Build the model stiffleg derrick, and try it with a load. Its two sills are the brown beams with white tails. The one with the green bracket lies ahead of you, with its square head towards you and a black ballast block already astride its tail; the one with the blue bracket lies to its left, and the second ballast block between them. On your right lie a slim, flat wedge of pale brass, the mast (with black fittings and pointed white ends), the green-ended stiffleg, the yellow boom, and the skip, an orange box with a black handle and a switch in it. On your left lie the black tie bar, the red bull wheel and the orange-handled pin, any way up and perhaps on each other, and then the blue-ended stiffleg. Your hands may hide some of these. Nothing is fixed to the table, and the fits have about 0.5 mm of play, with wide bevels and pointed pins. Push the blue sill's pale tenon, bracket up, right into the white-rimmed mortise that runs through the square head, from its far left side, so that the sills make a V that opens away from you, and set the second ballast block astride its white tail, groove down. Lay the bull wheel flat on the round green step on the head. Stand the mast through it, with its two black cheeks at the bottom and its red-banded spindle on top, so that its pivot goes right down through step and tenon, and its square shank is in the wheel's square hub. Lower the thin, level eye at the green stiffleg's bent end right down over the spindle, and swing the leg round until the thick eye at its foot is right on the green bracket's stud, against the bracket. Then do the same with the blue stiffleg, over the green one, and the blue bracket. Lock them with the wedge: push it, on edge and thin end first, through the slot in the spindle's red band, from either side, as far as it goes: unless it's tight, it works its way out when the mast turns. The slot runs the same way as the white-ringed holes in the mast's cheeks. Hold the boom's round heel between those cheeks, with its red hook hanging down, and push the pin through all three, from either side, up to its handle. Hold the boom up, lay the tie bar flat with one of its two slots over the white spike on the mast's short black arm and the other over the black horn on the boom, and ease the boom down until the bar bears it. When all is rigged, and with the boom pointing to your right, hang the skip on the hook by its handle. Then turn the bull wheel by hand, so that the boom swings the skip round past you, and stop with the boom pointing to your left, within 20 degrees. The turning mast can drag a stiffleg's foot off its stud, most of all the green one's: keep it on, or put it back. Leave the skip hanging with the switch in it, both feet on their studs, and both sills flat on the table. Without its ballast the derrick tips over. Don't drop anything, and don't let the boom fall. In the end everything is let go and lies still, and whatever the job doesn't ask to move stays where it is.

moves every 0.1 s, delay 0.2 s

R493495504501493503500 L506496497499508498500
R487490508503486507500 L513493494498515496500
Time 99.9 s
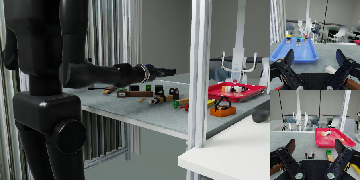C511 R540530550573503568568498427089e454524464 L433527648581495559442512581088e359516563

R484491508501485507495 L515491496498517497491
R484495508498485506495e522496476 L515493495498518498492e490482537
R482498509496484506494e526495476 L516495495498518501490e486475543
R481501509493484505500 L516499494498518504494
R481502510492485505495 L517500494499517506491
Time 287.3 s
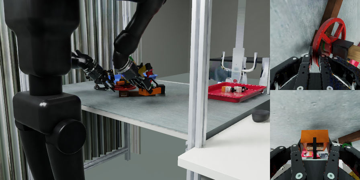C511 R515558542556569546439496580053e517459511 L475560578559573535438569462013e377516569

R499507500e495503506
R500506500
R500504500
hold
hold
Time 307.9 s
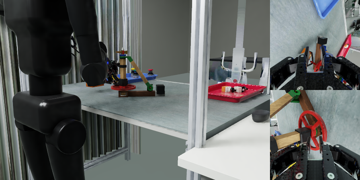C511 R481549575530572563462570439019e471521477 L414518646571569514433573486028e331452600

R531502501501483498493
R532505501501484498495e556473490
R533507501502484497495e552470491
R534508501502483497500
R534510500501483498495
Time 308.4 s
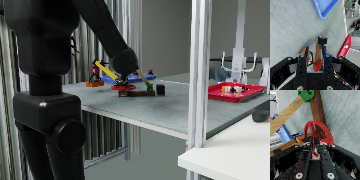C511 R495550577508568573484573434007e495512472 L414518646571569514433573486028e331452600

R535511500501484497495
R534510500501484497500
R532509501500484498500
R522505500500491498500
R519502500501493499505
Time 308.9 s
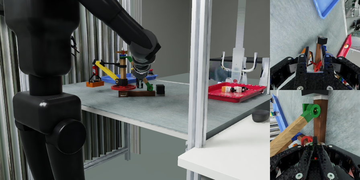C511 R509555578485565574507576435000e509500472 L414518646571569514433573486028e331452600

R517503500501489500500
R522503501500490498500
R512501501500495499500
R503500506
R499501508
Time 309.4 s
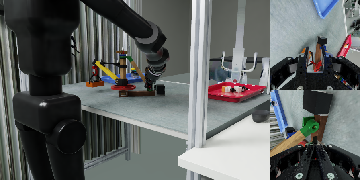C511 R517556579475565572518576438000e513496477 L414518646571569514433573486028e331452600

R499500507
R499500505
R499501506
R499501507
R500500504
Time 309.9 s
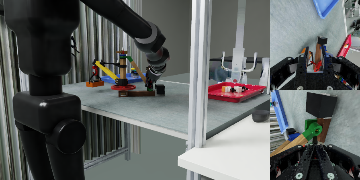C511 R517556582475564572517576438000e512496480 L414518646571569514433573486028e331452600

R499500504
R499500506
R499500505
R499500503
hold
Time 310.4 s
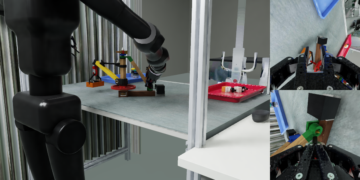C511 R517556585475565572517576438000e512496482 L414518646571569514433573486028e331452600

hold
hold
R500496489
R502492478
R508486472
R509479474
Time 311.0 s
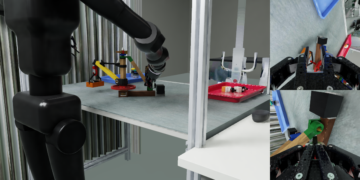C511 R516554581474564572518577438000e513494479 L414518646571569514433573486028e331452600

R509475476
R509475475
R509475475
R510475475
R507486485
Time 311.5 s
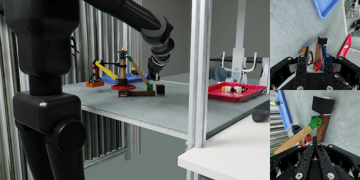C511 R520541569474564572518577438000e518488466 L414518646571569514433573486028e331452600

R503497494e498501493
R500501498e497504498
hold
hold
hold
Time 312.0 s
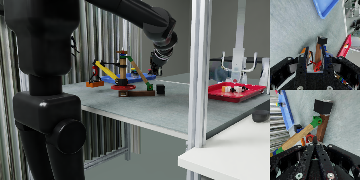C511 R521537566475564572518577438000e519486460 L414518646571569514433573486028e331452600

hold
R500501499500501500540 L500500500500500500540
R500500499500500500540 L500500500500500500540
R500500500500500500540 L500500500500500500540
R501500500500500499540 L500500500500500500528
R501499500500500500540 L500500500500500500516
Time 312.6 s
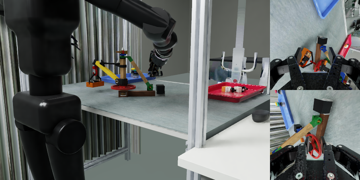C511 R521538565475564572517576438042e519486460 L414518646571569514433573486072e331452600

R500499500500500500532 L500500500500500500506
R501500500500500500517
R501500500500500500506
hold
hold
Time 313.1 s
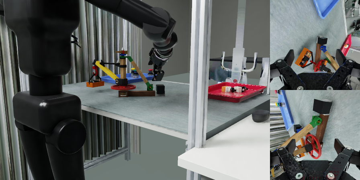C511 R521538565475565572517576438088e519486460 L414518646571569514433573486088e331452600

hold
hold
hold
hold
hold
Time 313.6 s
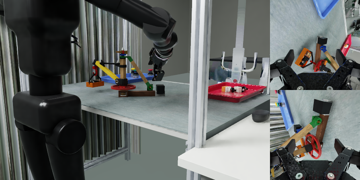C511 R521538565475565572517576438088e519486460 L414518646571569514433573486088e331452600

hold
hold
hold
hold
hold
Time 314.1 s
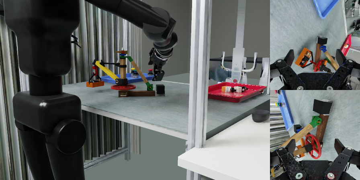C511 R521538565475565572517576438088e519486460 L414518646571569514433573486088e331452600

hold
hold
hold
hold
hold
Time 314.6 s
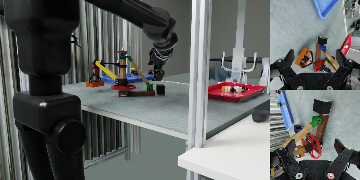C511 R521538565475565572517576438088e519486460 L414518646571569514433573486088e331452600

done
